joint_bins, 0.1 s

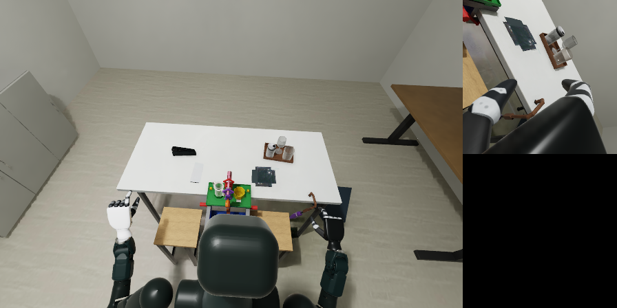R joints 3 -29 -34 -25 -39 -4 14, 393 -379 205, 84 39 -38, 53 -43 73, 52, tips 10 62 189, 26 129 188, 7 87 132, -14 98 127, -34 112 121. L joints 7 36 25 -26 55 6 30, 349 449 294, 99 -14 2, 1 23 97, 49, tips 9 93 188, -1 145 196, 15 94 146, 37 102 140, 57 114 132. Camera -41 1 1134, 62 4 -78, 10 -99 2

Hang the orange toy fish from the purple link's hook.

128 128 128 128 128 128 128 141 128 128 128 128 128 128 128 128 128 128 128 128 128 128 128 128 128 129 128 128 128 127 140 128 128 128 128 128 128 128 128 128 128 128 128 128 128 128
